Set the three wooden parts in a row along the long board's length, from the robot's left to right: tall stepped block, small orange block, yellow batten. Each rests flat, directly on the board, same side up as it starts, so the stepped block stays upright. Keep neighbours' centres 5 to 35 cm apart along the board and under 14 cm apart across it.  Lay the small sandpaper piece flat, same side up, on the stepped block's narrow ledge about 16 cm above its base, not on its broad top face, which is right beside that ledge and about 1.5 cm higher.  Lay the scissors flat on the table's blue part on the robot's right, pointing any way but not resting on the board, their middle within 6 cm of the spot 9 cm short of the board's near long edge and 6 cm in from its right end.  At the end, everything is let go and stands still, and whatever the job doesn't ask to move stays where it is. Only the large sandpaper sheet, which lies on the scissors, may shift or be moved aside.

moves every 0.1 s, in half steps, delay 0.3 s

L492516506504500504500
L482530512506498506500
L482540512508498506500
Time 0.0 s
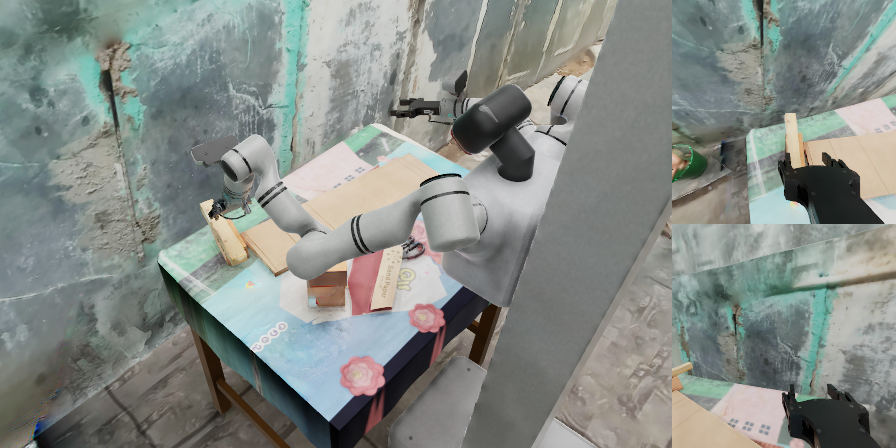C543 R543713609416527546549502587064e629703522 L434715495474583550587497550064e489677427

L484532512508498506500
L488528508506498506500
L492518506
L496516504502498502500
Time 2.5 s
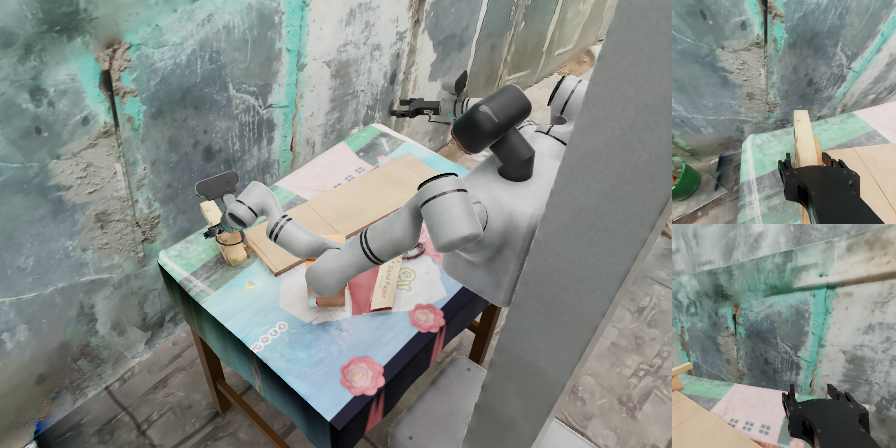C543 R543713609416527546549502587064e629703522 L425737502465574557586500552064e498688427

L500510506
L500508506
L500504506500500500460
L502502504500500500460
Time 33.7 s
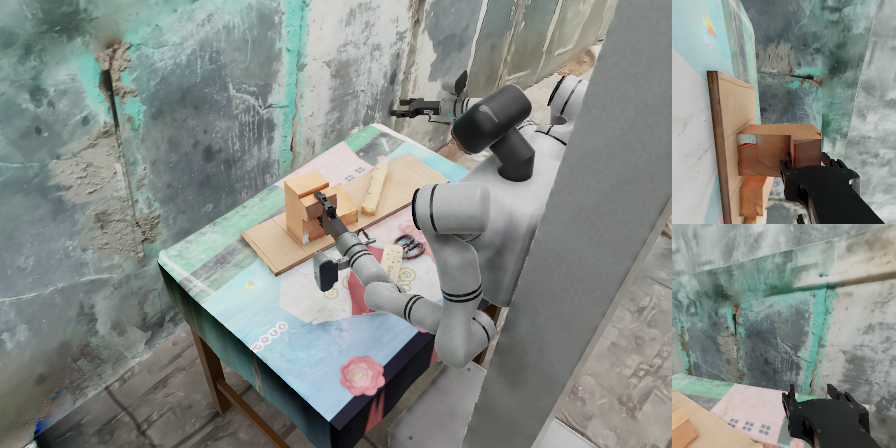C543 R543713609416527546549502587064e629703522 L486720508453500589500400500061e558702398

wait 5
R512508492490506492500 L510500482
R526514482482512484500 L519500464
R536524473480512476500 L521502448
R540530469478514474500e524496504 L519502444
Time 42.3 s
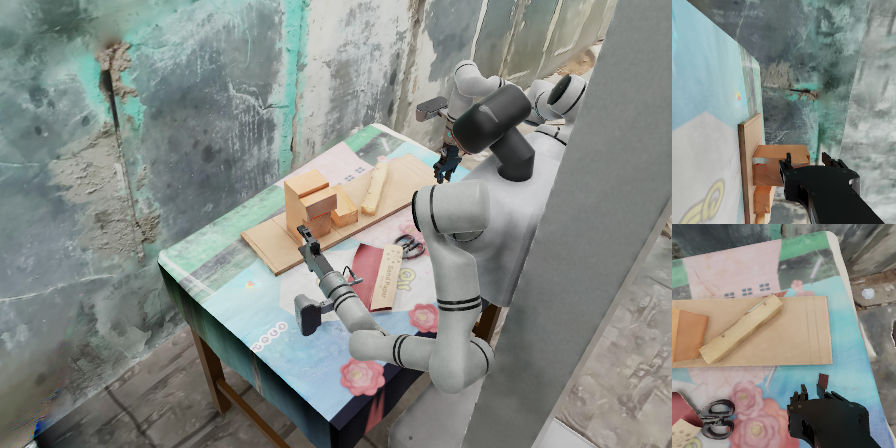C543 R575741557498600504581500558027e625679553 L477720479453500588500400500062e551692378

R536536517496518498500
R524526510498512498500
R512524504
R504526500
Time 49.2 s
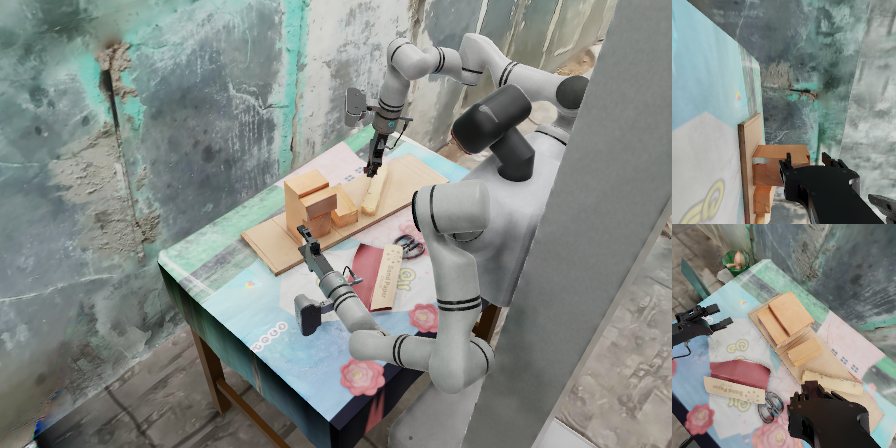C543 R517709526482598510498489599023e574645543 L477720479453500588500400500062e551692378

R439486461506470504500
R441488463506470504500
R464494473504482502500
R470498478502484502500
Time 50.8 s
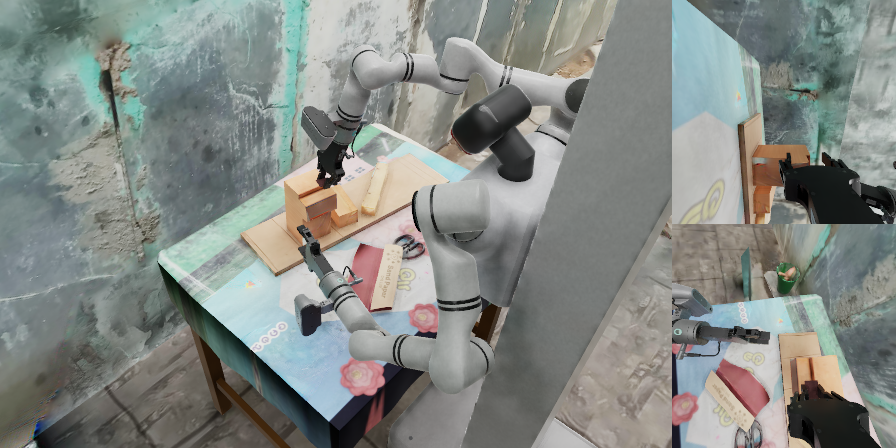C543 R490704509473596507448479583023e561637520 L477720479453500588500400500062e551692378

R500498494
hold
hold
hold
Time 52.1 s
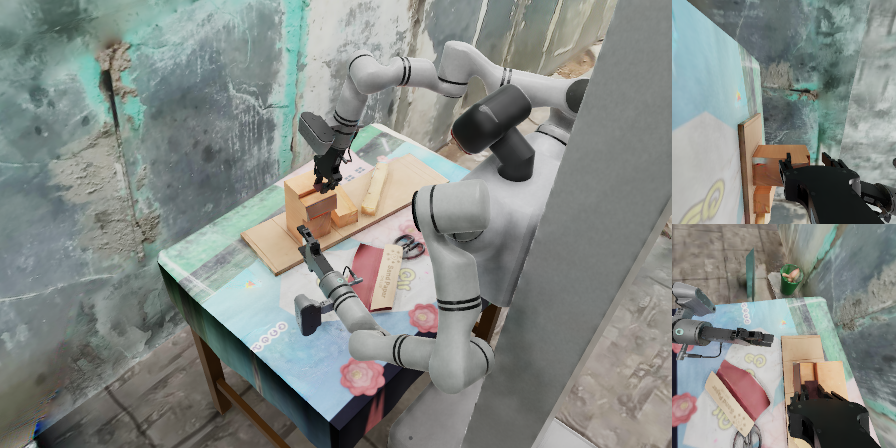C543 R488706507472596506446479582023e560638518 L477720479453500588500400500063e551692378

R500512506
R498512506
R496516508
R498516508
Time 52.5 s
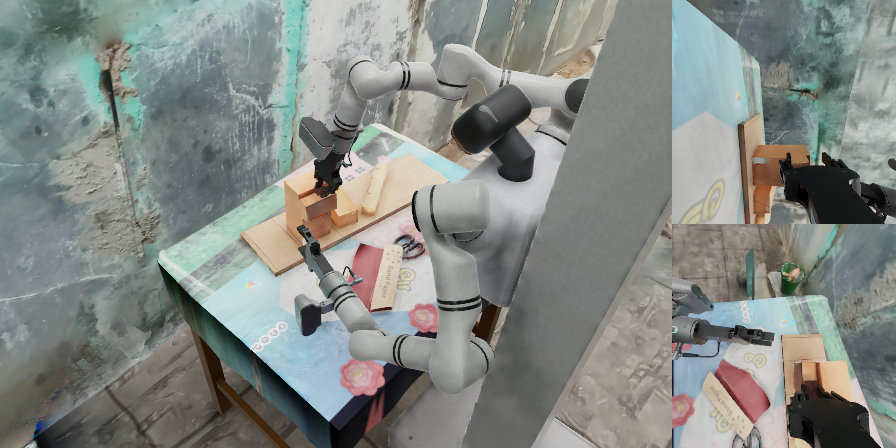C543 R488709507472596506446479582023e560640518 L477720479453500588500400500063e551692378

R500510506502500500514
R500504504
R498502504
R498502504500500500493
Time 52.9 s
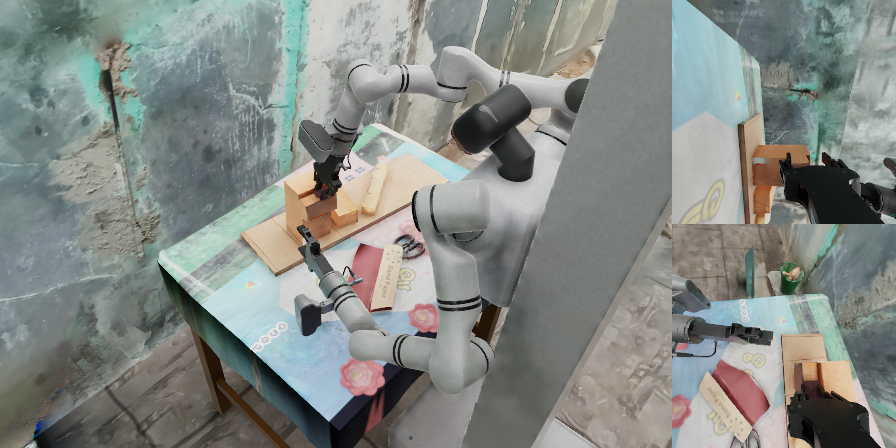C543 R488712508472596506446479582024e560641518 L477720479453500588500400500063e551692378

R498502506500500500492
R500502504500500500494
hold
hold
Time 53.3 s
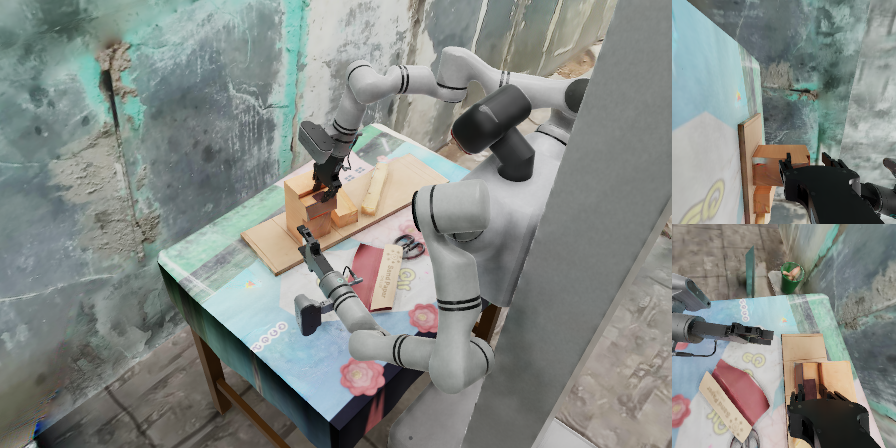C543 R488712508472596506446479581031e560641518 L477720479453500588500400500063e551692378

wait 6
R500476500
R500452500
R520442500
R542446499
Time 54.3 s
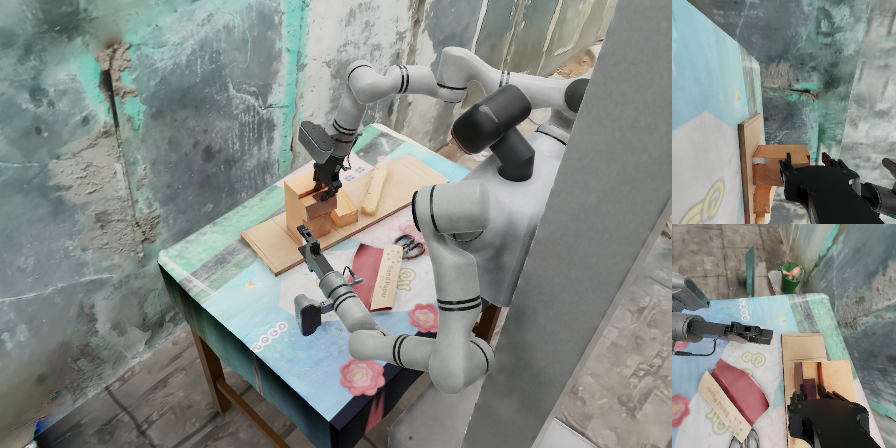C543 R488712508472596506446479581027e560641519 L477720479453500588500400500063e551692378

R558470505
R560490505500500498500
R564516505498498494500
R562530501498498492500
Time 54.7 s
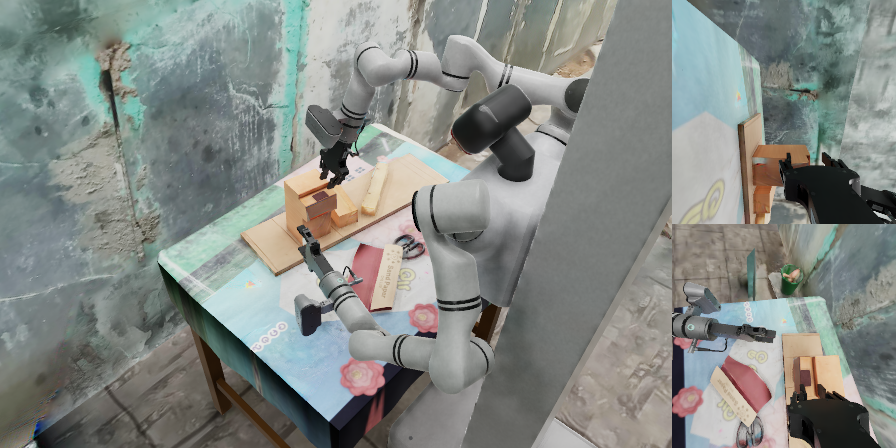C543 R492702508472596506446479581027e562637522 L477720479453500588500400500063e551692378

R560542501498498490500
R558546499498498490500
R558548499498498490508
R556548497498496490508
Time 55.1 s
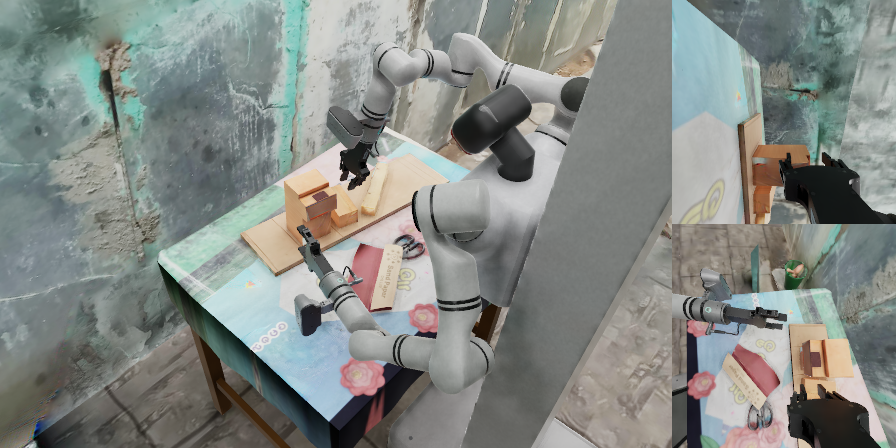C543 R506705508475597505444482581027e567641533 L477720479453500588500400500063e551692378

R554550497496498490506
R554552497496498490500
R554554497498498490500
R552552495498498490500
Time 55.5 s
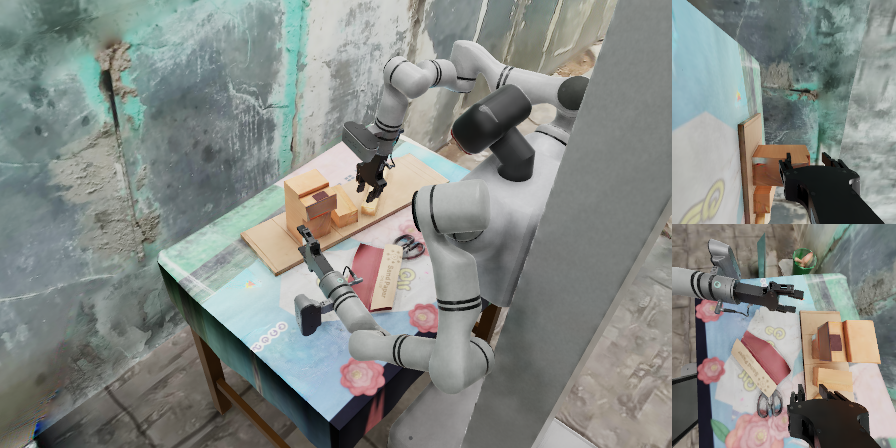C543 R516714508481598503442486581034e570647538 L477720479453500588500400500063e551692378

R552552495498496492500
R550552497496496492500e524546512
R552552497496498492500
R550550497498500492500
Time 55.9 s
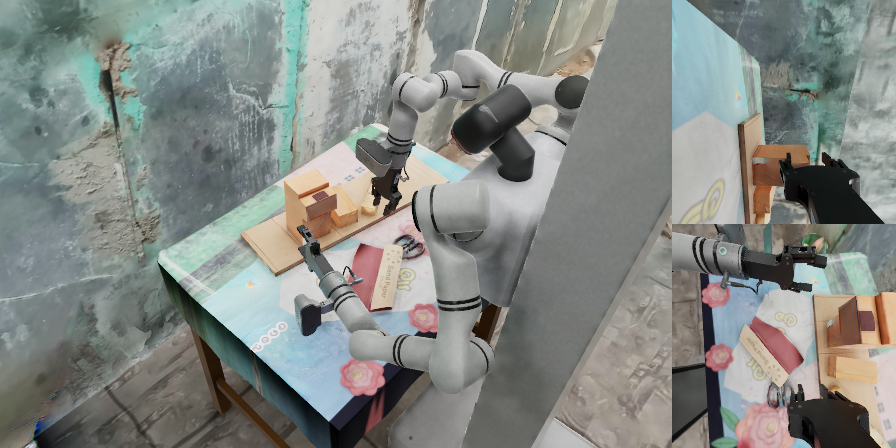C543 R527724507487599501440492580035e574655542 L477720479453500588500400500063e551692378

R532532498498498494500
R526526498498498496500
R528528498500498496500
R530530500500498494500
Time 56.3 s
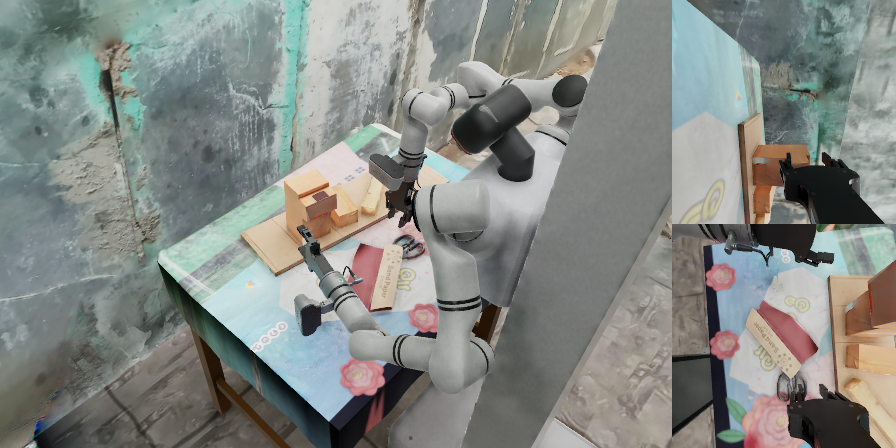C543 R536733507492600499439496579035e579662544 L477720479453500588500400500063e551692378

R520520498
R516516500
R514516500
R514514500498500498500
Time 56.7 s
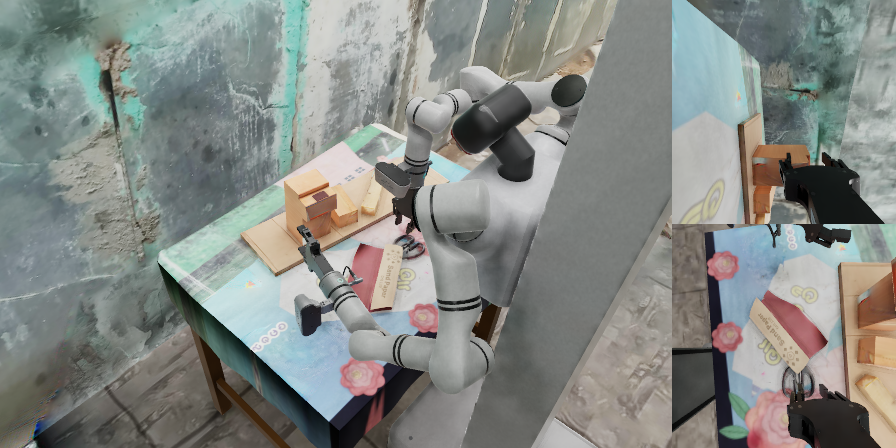C543 R541739507495600498438498579035e582666545 L477720479453500588500400500063e551692378

R512512500
R512512502
R512512502
R510510502
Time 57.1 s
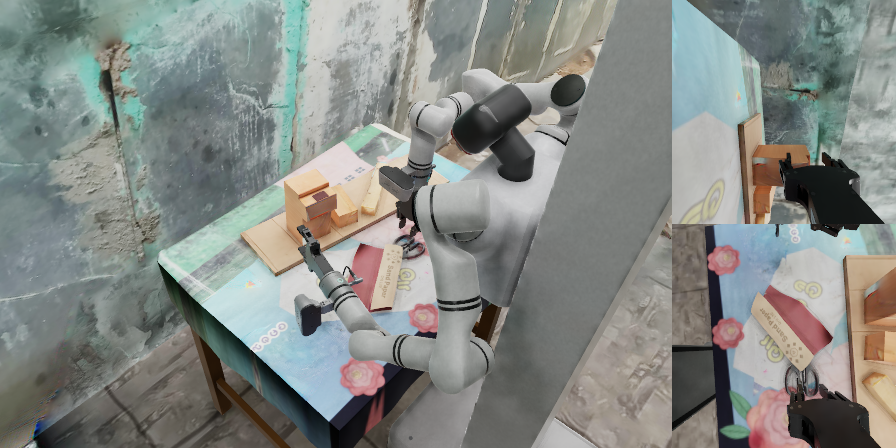C543 R544742507495600497438499579035e584668546 L477720479453500588500400500063e551692378

R506506500
hold
hold
hold
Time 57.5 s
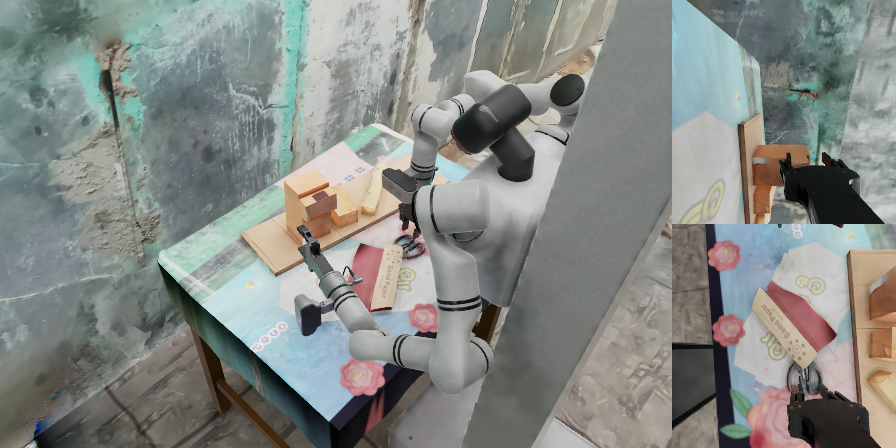C543 R546743507496600497438500579035e585669546 L477720479453500588500400500063e551692378

R500520500500504498500
R498536500500506498500
R500540498500506498500
R500536496500506500500
R500522496
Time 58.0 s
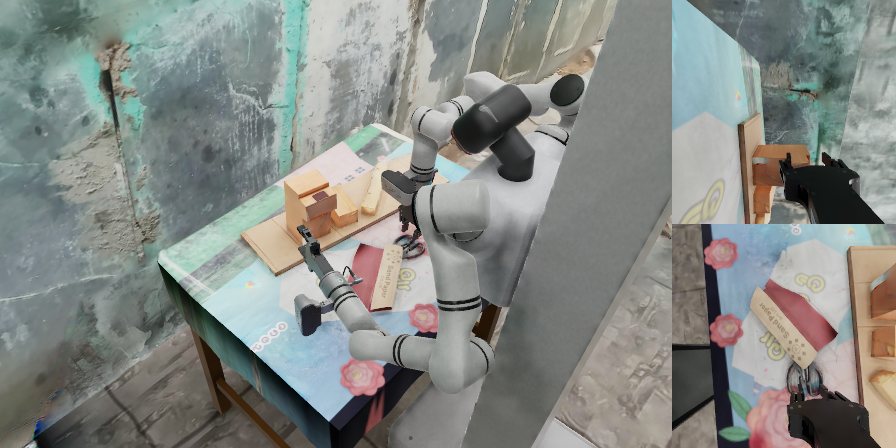C543 R546746507496600497439500580035e586670546 L477720479453500588500400500063e551692378

R500518498
R500520500
R502520500
R502510498
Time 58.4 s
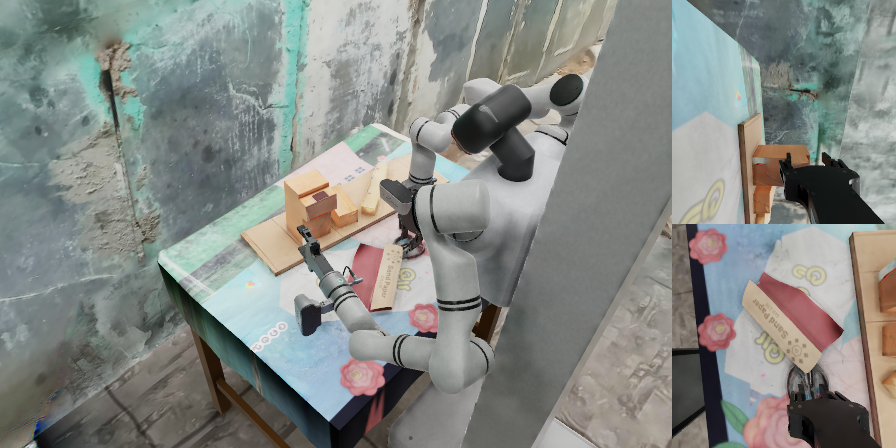C543 R546752507496600498442500582035e587674545 L477720479453500588500400500063e551692378

R500510498
R500512500
R500516500
R500516500
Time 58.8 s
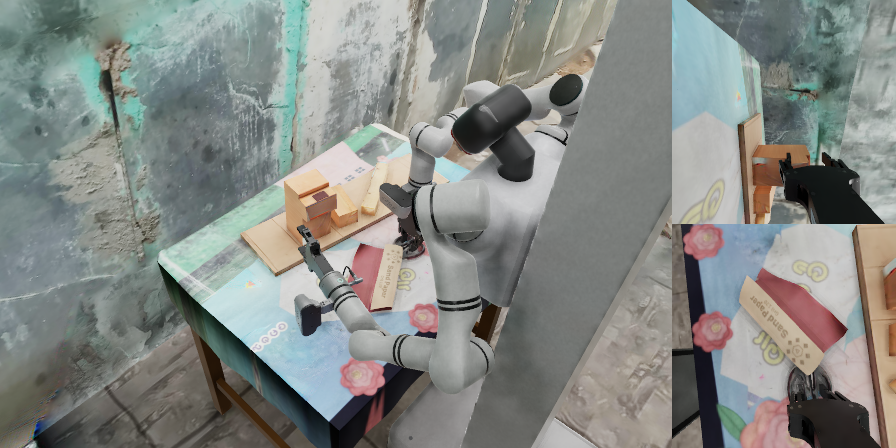C543 R546755507496600498442500582035e587675544 L477720479453500588500400500063e551692378

R502508498500500498464
R502502498500500500464
R500500498500500500473
R500500500500500500474
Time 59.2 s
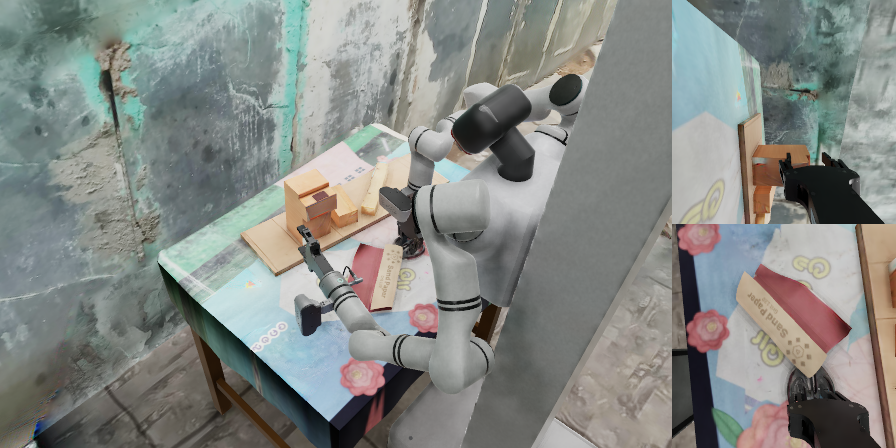C543 R545757507496600498442500582035e588676544 L477720479453500588500400500063e551692378

R500500500500500500474
hold
hold
hold
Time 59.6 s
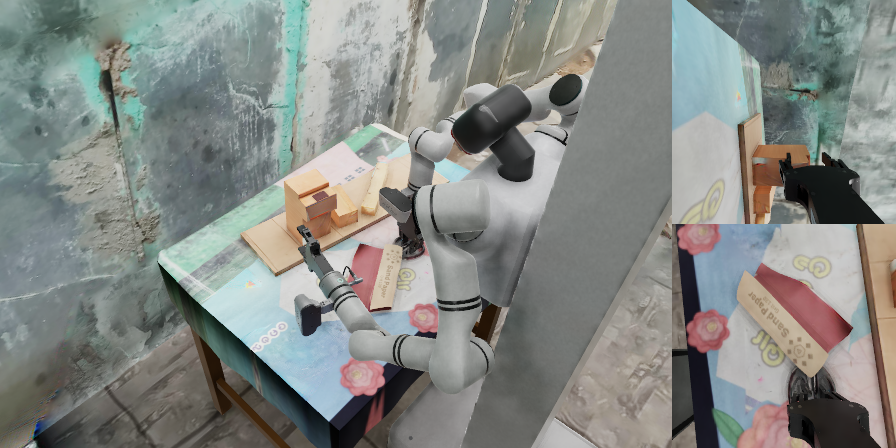C543 R546758507496600498442500582026e587676543 L477720479453500588500400500063e551692378

hold
R504478504508500488490
R510456510516498478490
R512440510520496474490
R518436514520498472490
R532456526512498482490
R547480537506496492490
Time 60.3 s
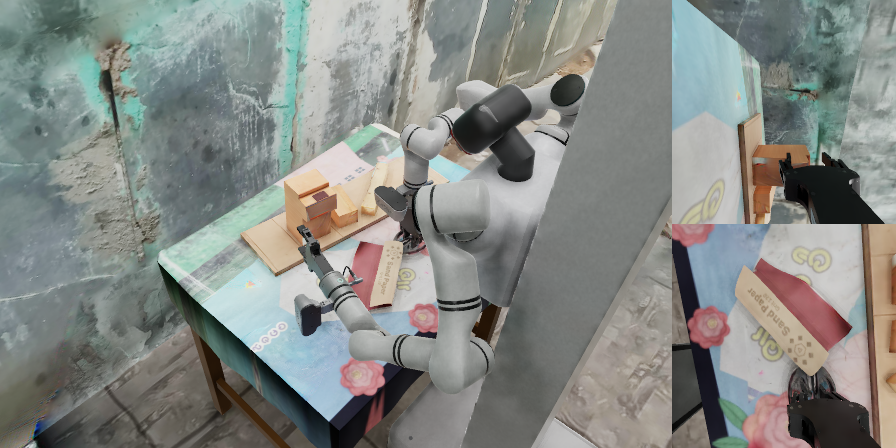C543 R547754508504600503443500582026e582673541 L477720479453500588500400500063e551692378

R557494549
R555498549500498498490
R555500549
R557500549500498500490
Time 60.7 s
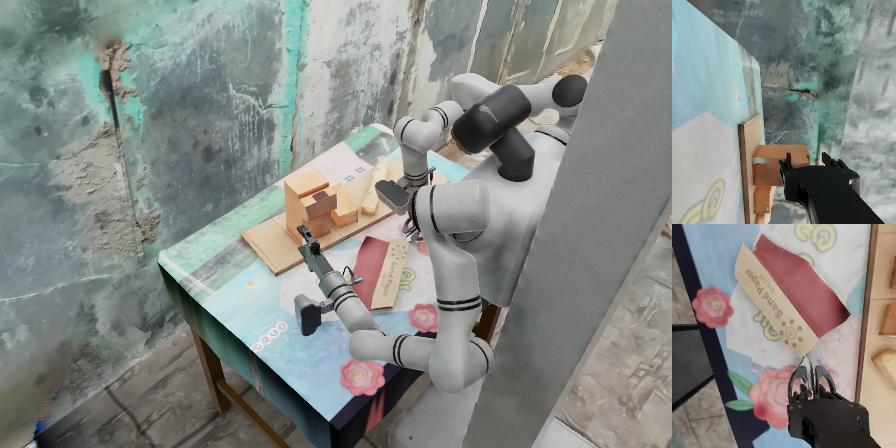C543 R554745514517598513441500580026e578667540 L477720479453500588500400500063e551692378

R557500549
R555500551502498498490
R553500551
R555500549
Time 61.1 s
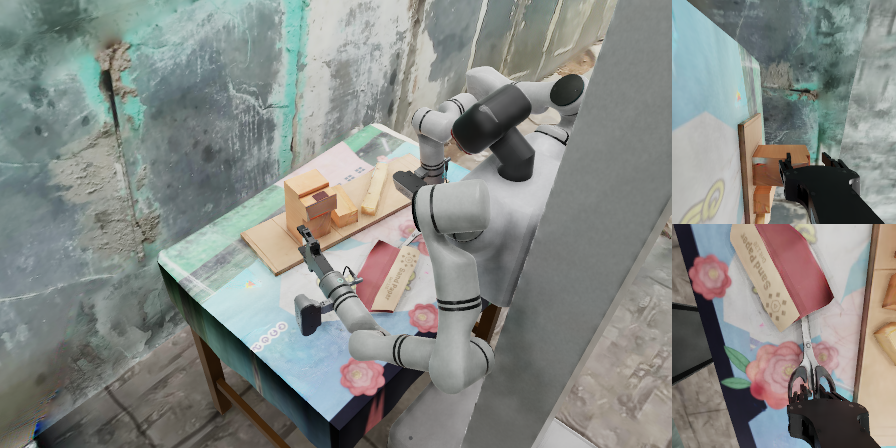C543 R565745523517598512439500579026e589668549 L477720479453500588500400500063e551692378

R555502549500500502490
R555504549498500504490
R555512547494506508490
R553518547492510512490
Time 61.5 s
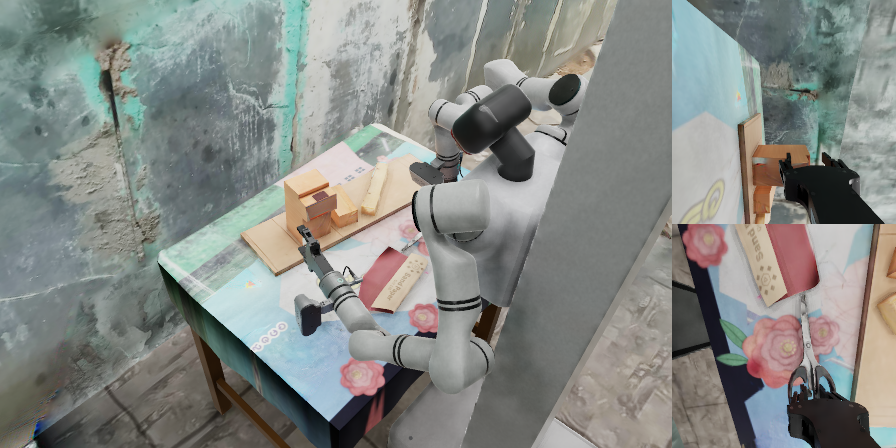C543 R576745533517598513437500578026e602667556 L477720479453500588500400500063e551692378

R555522547490512514490
R555524547490512516490
R551524543490512514490
R545522535492510510490
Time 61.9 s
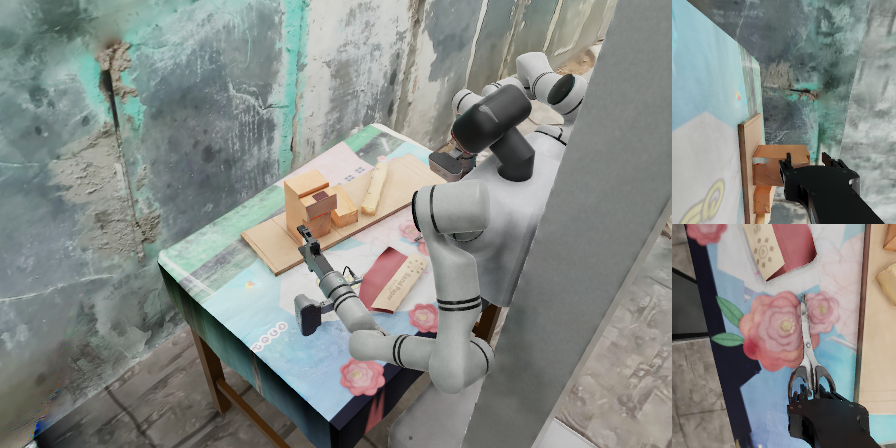C543 R586748541510599508439500579026e623664561 L477720479453500588500400500063e551692378

R534518527492510510490
R528514520494508506490
R524512516498506504490
R516510512498504504490
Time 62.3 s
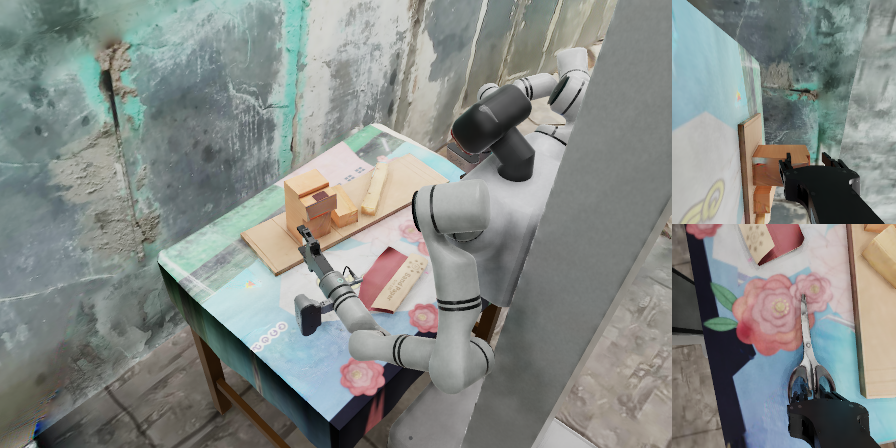C543 R595753549500600501443500582026e644660558 L477720479453500588500400500063e551692378

R512508510
R508506508
R506508506
R508508508
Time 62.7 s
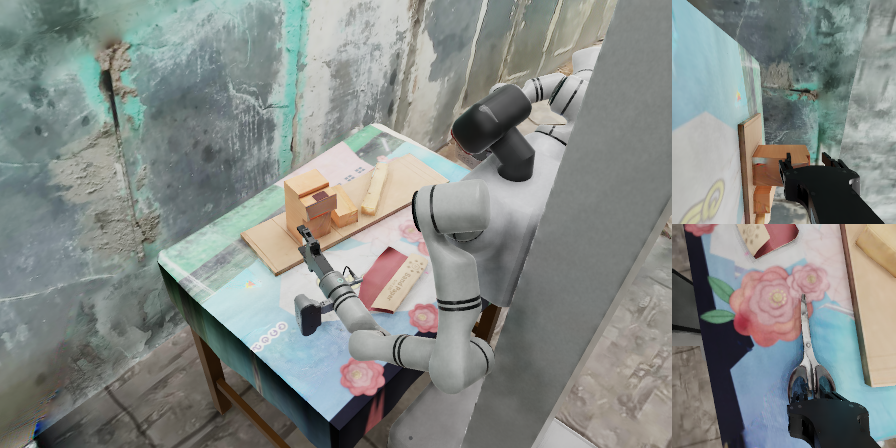C543 R599755551497600498446500584026e652659555 L477720479453500588500400500063e551692378

R510510508
R510508506
R506504504498500500514
R502500502498500500510
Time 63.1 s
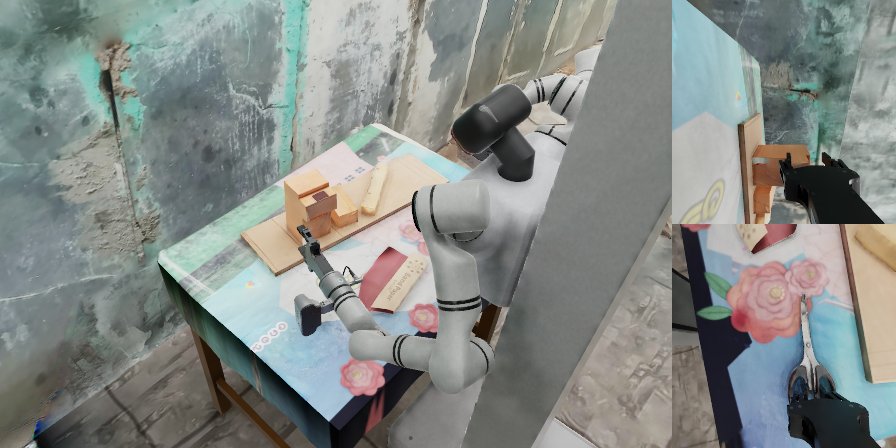C543 R600757553497600498446500584026e653659554 L477720479453500588500400500063e551692378

R500500500500502500508
hold
hold
hold
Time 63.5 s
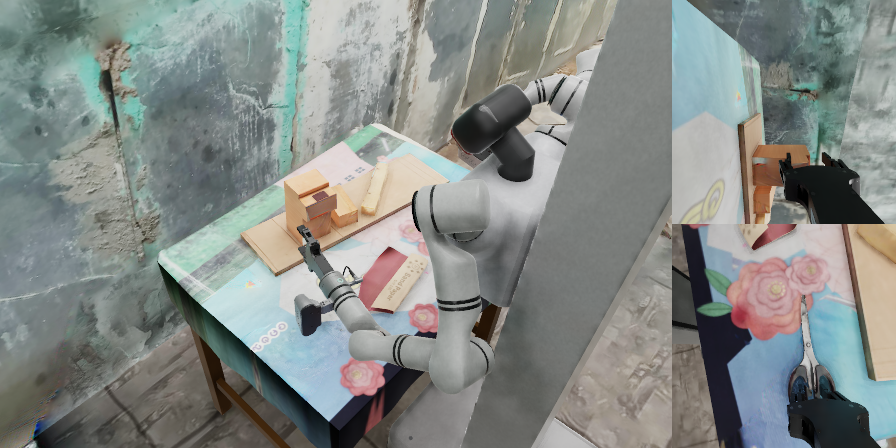C543 R601758553497600497446500584035e654659554 L477720479453500588500400500063e551692378

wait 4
R500482500
R500466500
R500448504
R502436504
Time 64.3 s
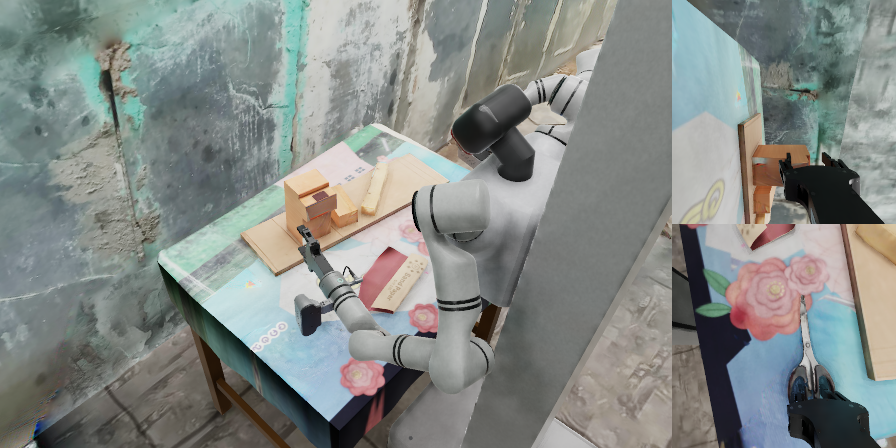C543 R601758553497600498447500585035e654659554 L477720479453500588500400500063e551692378

R502430504
R504430504
R504440506
R504452506
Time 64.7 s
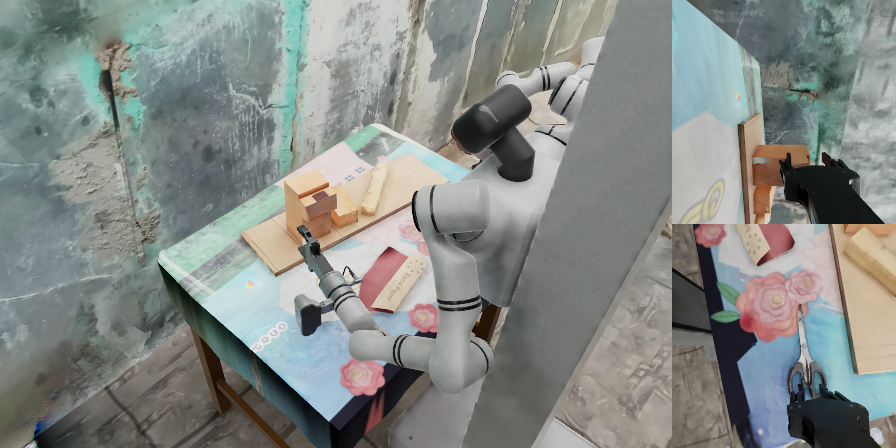C543 R601746553496600497447500585035e655651555 L477720479453500588500400500063e551692378

R502474502
R500490502
hold
hold
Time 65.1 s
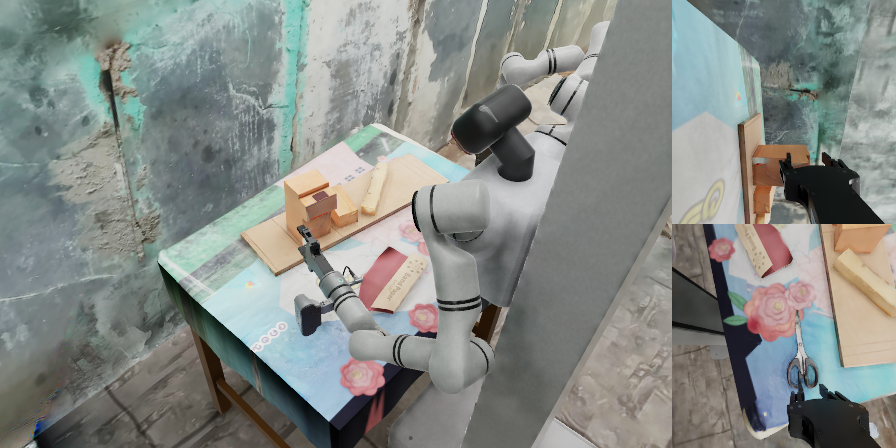C543 R602736554497600498447500585035e656643555 L477720479453500588500400500063e551692378

hold
hold
hold
hold
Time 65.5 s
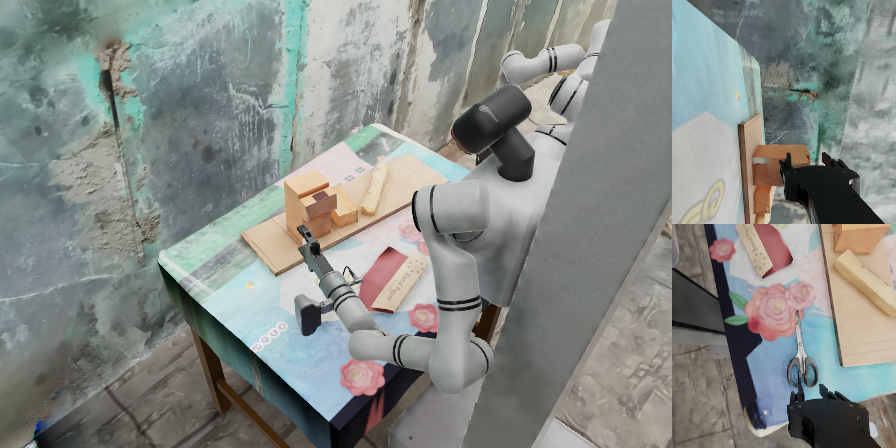C543 R602735554497600498447500585035e656642555 L477720479453500588500400500063e551692378

hold
hold
hold
hold
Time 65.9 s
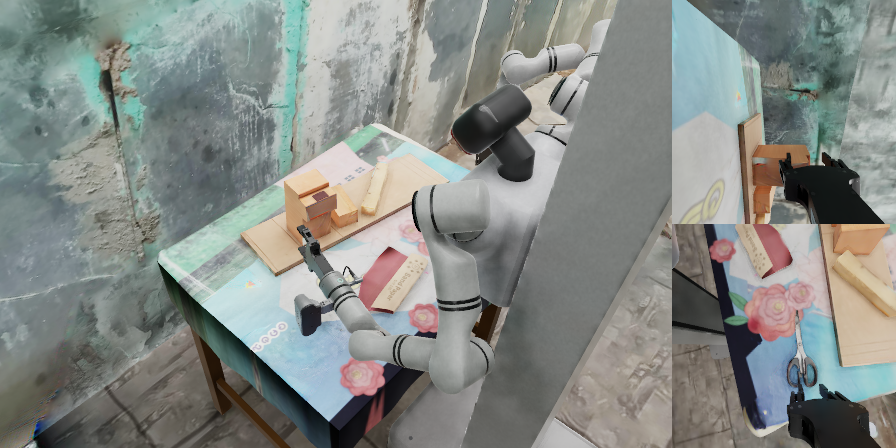C543 R602735554497600498447500585035e656642555 L477720479453500588500400500063e551692378

hold
hold
hold
hold
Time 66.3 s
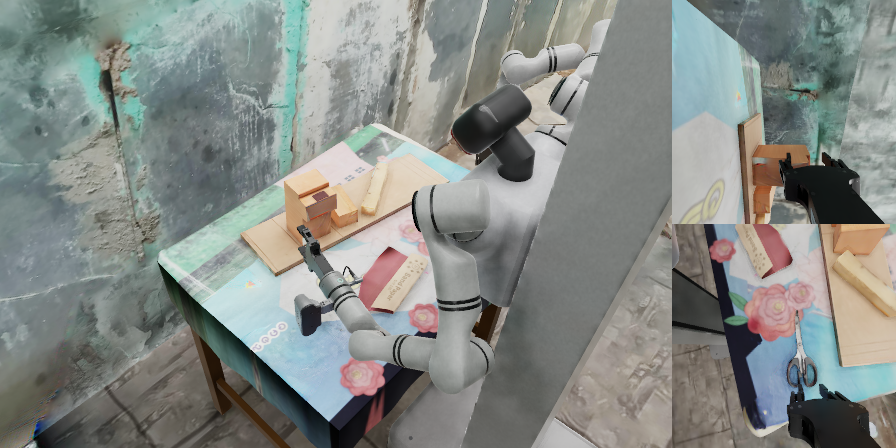C543 R602735554497600498447500585035e656642555 L477720479453500588500400500063e551692378

done
